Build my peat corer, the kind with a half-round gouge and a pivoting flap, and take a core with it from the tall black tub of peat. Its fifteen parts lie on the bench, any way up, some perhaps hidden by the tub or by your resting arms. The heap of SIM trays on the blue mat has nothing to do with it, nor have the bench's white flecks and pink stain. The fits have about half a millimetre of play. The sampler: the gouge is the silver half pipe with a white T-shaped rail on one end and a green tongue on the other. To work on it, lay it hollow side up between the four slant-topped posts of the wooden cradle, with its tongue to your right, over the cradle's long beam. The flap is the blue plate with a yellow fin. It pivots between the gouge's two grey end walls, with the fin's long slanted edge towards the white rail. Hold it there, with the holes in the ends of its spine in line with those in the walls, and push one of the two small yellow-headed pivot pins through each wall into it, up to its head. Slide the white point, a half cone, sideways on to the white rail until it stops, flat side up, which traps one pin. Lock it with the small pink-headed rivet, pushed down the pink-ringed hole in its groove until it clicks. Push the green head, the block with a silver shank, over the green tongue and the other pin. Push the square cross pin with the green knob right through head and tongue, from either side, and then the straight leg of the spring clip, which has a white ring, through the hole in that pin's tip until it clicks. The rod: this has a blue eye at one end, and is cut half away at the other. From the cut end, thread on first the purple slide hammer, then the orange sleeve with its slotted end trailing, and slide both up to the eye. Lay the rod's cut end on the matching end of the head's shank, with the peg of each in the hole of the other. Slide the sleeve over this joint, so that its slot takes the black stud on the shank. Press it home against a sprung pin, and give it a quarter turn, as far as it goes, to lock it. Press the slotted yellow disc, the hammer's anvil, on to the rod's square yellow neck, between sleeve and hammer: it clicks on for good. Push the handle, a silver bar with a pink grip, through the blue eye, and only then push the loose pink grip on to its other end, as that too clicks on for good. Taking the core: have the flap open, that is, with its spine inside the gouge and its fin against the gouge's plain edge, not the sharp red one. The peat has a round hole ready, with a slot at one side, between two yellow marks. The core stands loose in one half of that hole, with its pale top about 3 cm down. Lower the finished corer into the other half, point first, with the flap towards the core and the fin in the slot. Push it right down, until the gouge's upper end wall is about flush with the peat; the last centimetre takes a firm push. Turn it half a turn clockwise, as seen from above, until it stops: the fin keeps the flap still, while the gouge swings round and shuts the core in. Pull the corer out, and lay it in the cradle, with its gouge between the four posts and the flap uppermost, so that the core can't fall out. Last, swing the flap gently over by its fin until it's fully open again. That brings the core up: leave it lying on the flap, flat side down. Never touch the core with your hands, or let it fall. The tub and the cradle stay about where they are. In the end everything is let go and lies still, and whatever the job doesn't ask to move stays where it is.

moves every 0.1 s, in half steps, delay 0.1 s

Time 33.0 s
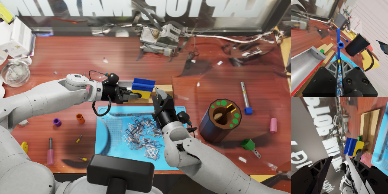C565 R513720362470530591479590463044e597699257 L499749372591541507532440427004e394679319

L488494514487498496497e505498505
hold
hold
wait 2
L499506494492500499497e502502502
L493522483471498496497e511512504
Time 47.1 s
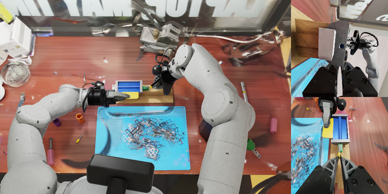C565 R511759387449586500500500600008e557662319 L489758375600500502500401513004e415699322

hold
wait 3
R498500498
R494500499498498502493
R492500499
R490500504
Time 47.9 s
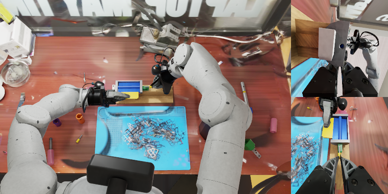C565 R510759387450586499498500600008e556663319 L489758375600500502500401513004e415699322

R490498504
R492500501
R494500499
R494500501
R490498500
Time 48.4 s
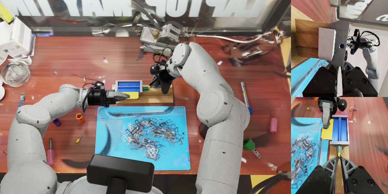C565 R509760387449586499498500600008e555664319 L489758375600500502500401513004e415699322

R490498502
R492498501
R492498501
R492500499
R490500500
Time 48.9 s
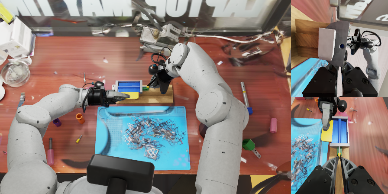C565 R507760387449586499499500600008e554664320 L489758375600500502500401513004e415699322

R488498500
R490498500
R490498500
R490498500
R488498500
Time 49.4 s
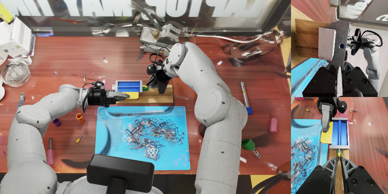C565 R506759387449586499499500600008e553664320 L489758375600500502500401513004e415699322

R490498500
R490498500
R488498500
R486498498
R484498499
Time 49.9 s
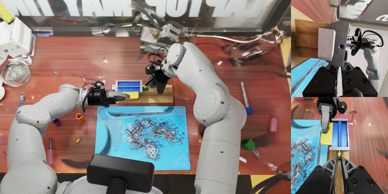C565 R504760387450586499499500600008e553664320 L489758375600500502500401513004e415699322

R488498500
R488498500
R492498499
R494498499
R494498499
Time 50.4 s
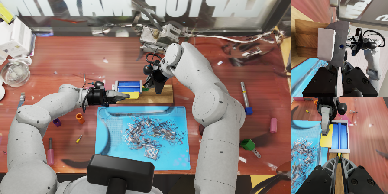C565 R503759387450587499499500600008e552664320 L489758375600500502500401513004e415699322

R494498499
R494498499
R494498499
R494498499
R494498499
R498498500
R500500500
R500500500500500500514 L500500500500500500522
R500500500500500500507 L500500500500500500522
L500498500502500500515
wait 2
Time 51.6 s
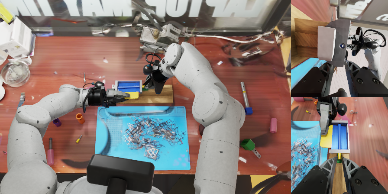C565 R503759387450586499499500600015e552663320 L489758375600500501500401512024e415699322

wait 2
R504494501
R508488501
R510486500
R512488500
R510490498
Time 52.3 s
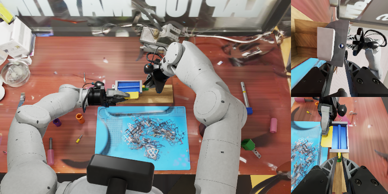C565 R504757387450586499498500600015e553662320 L489758375600500502500401512024e414699322

R510490498
R508492501
R508492501500502500511
R508492501500502500511
R506492501500500500506
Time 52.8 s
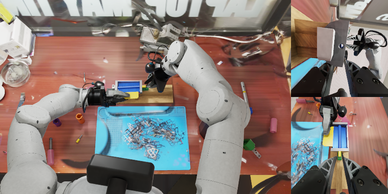C565 R505755387450586500499500600025e554660320 L489758375600500502500401512024e414699322

R506494501
R506494501
R509492503
R509492503
R506492501
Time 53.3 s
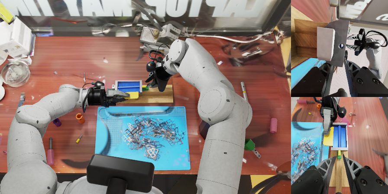C565 R506754387450586499498500600025e555659319 L489758375600500502500401512024e414699322

R506492501
R508492501
R508494499
R506494499
R504496499
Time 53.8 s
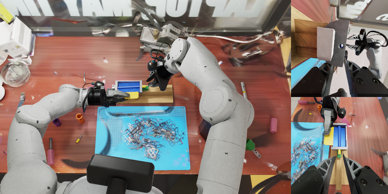C565 R507752387450586499498500600025e556658319 L489758375600500502500401512024e414699322

hold
hold
hold
L482500501e495504497
L449500500e486506488
L438502502e484508486
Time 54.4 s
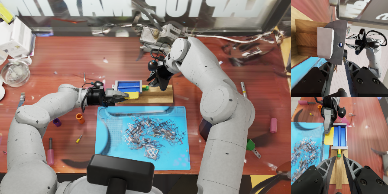C565 R507752387450586499498500600025e556658319 L485757374600500500500401512024e414699322

L462504502e491504491
L490502502
L500502500
hold
L504502497
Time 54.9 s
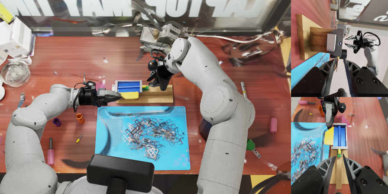C565 R507752387450586499498500600025e556658319 L480758375600500502500401512024e412699320

L504502497
hold
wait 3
L502500500503502504500e496494503
L505502495510510515500e487476510
L503502491522518527500e474452518
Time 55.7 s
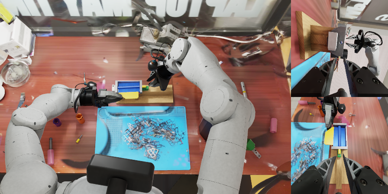C565 R507752387450586499498500600025e556658319 L481759374600505499505401509024e410696321

L495502493534522535500e463432520
L485500496539522541500e456420517
L476498502541520542500e453414511
L469492507540516538500e454418503
L469488511537510533500e459428494
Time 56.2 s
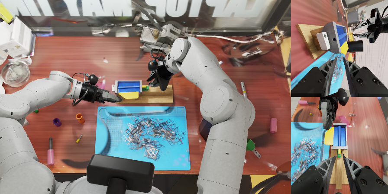C565 R507752387450586499498500600025e556658319 L477762372590542489538411474024e402681324

L474486512530506524500e466444491
L483488509518504513500e479466493
L491494505509502505500e491486497
L496498503
hold
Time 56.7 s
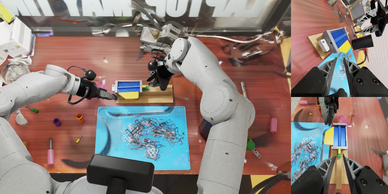C565 R507752387450586499498500600025e556658319 L474760374585553493546421460024e397672323

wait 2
L499504496501500504500e498496500
L504508489501502508500e500488502
L513512480502506512500e503480508
L518518471505508519500e508470511
L516522459506510525500e508460513
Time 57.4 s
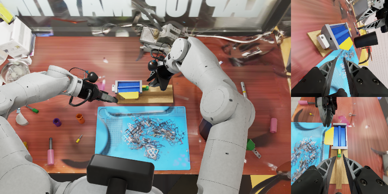C565 R507752387450586499498500600025e556658319 L475764370579561492553427457024e397667324

L506524450507512529500e510450513
L492526447508512535500e512444510
L474526439508510539500e511438506
L454522438508508541500e509432503
L433516436509506543500e510430498
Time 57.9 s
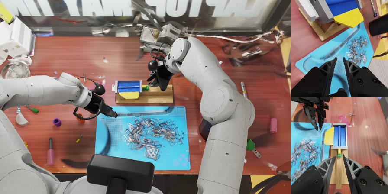C565 R507752387450586499498500600025e556658319 L471771357556582491568448449024e399656326

L417508438509504543500e507430493
L407500438507500543500e506432489
L402492442508498541500e506436485
L403484446508498537500e505440483
L409480451505496534500e503448481
